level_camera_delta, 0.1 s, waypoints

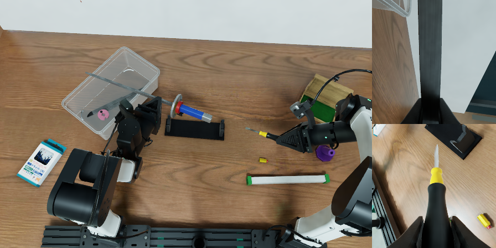R 286 754 287, -78 62 9, 55 61 57, 24. L -74 774 419, 37 14 92, 1 -99 15, 14. Camera 933, 1 91 41, 100 -2 0

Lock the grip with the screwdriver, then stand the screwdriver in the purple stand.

R550490480494511472487 L508496498480500506486
